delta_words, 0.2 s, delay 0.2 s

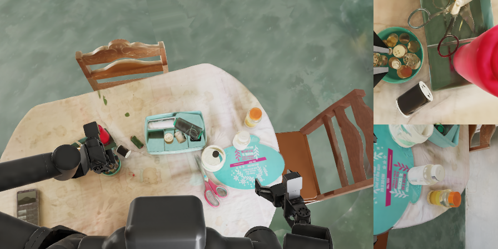R 289 1044 199, -21 59 78, 97 0 26, 107. L -283 1126 242, 1 100 2, 94 -1 35, 20. Camera 1171, 0 94 34, 100 0 0

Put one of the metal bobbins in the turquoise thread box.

L left 1 up 10 away 2 tipaway 3 cw 18 close 6
